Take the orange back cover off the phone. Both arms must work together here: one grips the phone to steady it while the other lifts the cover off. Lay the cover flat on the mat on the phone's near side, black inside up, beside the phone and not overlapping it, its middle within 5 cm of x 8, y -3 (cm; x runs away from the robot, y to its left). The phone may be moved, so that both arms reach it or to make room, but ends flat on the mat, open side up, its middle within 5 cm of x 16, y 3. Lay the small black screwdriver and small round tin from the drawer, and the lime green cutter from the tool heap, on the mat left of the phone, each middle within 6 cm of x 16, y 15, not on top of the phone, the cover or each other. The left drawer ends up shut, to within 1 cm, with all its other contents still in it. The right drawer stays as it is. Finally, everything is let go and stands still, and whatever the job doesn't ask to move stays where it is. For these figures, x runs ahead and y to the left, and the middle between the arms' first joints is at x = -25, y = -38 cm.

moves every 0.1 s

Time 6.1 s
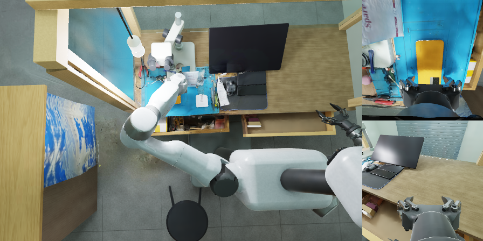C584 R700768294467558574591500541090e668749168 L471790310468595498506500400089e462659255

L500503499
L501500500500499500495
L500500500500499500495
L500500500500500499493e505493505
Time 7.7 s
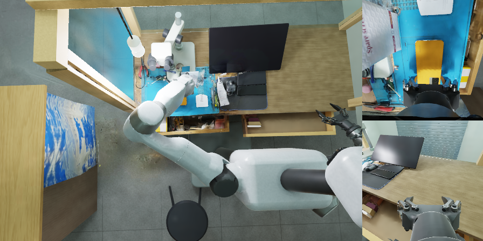C584 R700768294467558574591500541090e668749168 L481789308470595498505499400075e467653260

L508500498e512488511
L503498499
L502501498
L504502498
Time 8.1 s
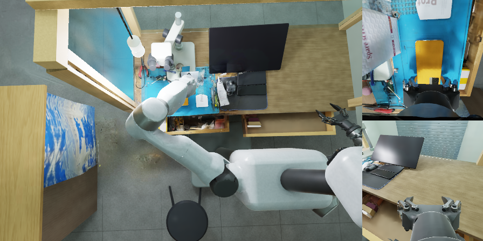C584 R700768294467558574591500541090e668749168 L483789307470595498504499400075e470651262

L505503498499501499500e513490511
L505503499e516487513
hold
L498501499
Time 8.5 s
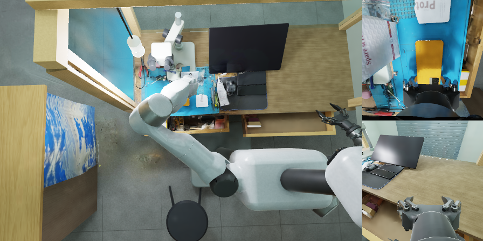C584 R700768294467558574591500541090e668749168 L485790307471596497503498400075e473649266

L498501499
L498500499
L498500499
L498501498
L498501499
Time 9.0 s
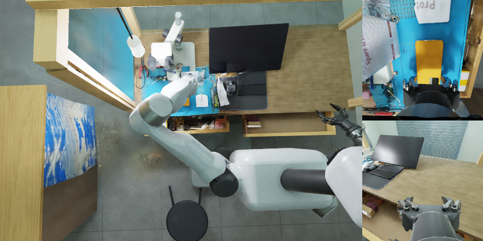C584 R700768294467558574591500541090e668749168 L485790307471596497503498400075e474648266

L498500499
L498500499
L498500499
L499500499
L499500499
hold
R501499500e502499500
R503498502500499498500e507497499
R507495504500498496500e514493499
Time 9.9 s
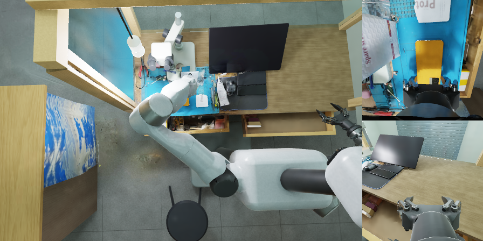C584 R701767294467559574591498542090e670748168 L484790307471596497503498400075e474648266

R510492506500497495500e522489498
R512490509501496493500e528485498
R513488512501494492500e534481499
R513486514500493491500e540476501
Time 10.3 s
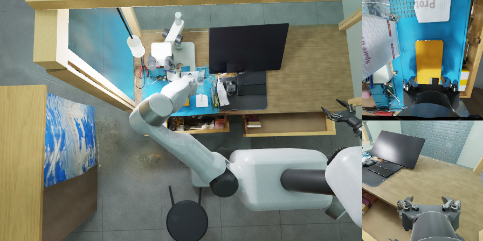C584 R706762299468560573588489547090e681741168 L484790307471596497503498400075e474648266

R513483518500492489500e545471504
R509481523501490489500e548466507
R505480527501489489500e550461511
R501480530501488489500e551457516
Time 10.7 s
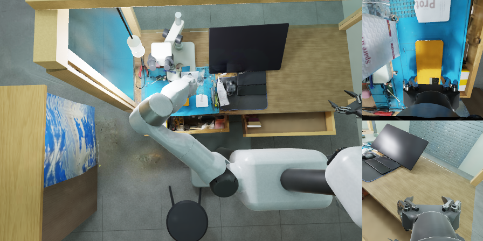C584 R709754307469563571580477556090e697731170 L484790307471596497503498400075e474648266

R493479535501487489500e551453523
R486481538500486490500e549449530
R476483541500485491500e547446538
R467486544501484491500e542445545
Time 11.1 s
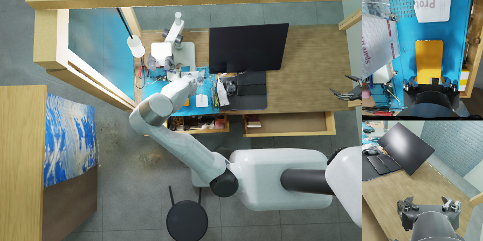C584 R703744325464565567563464569090e718709183 L484790307471596497503498400075e474648266

R456491544500483493500e536446553
R446496544499483495500e530447561
R436501543499482496500e522449568
R426507539499482497500e514453573
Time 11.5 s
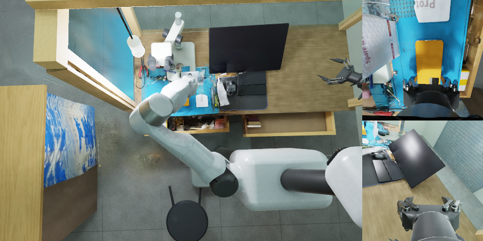C584 R680741344453566558544460581090e728689207 L484790307471596497503498400075e474648266

R418514534498482499500e505459577
R409520527497482501500e496466581
R402526520496483502500e487473583
R397529511496484503500e479479583
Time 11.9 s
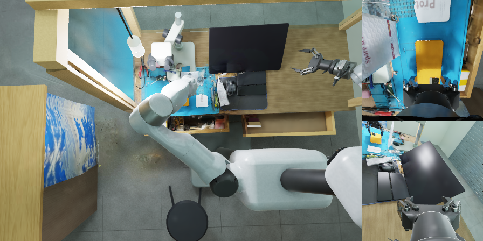C584 R644747355439565545526463589090e727676237 L484790307471596497503498400075e474648266

R393531504495485504500e470486581
R392537493494486505500e463494579
R391537485494486506500e457501574
R392538476492487507500e452508568
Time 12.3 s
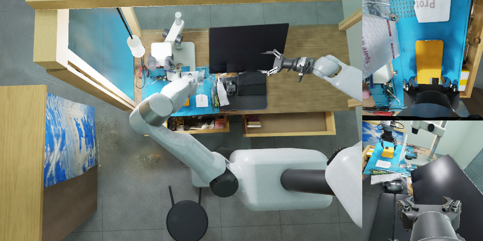C584 R602759355426561529513471595090e713674267 L484790307471596497503498400075e474648266

R394537469492489507500e447513562
R398536462492490507500e445517554
R403533455492491507500e444520546
R409529452492492507500e444522539
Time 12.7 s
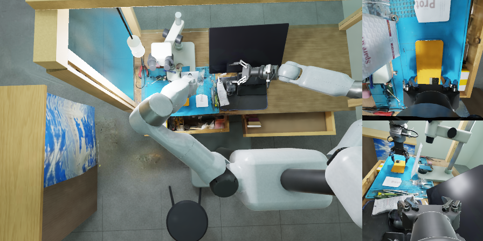C584 R562770342417554514505482598090e692681287 L484790307471596497503498400075e474648266

R416526449492493506500e445523532
R423523449492494506500e447523525
R431518449492495506500e450522520
R440516453493496505500e455520515
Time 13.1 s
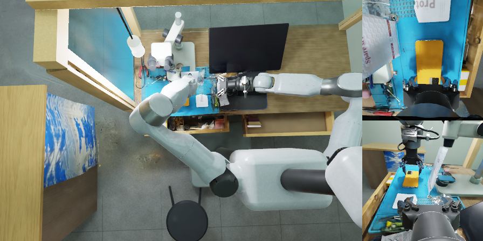C584 R533778324412547504500492600090e673689297 L484790307471596497503498400075e474648266

R448512457494496504500e460518510
R457509462495497503500e466515507
R467506469496498503500e473512504
R476505477497498502500e480509503
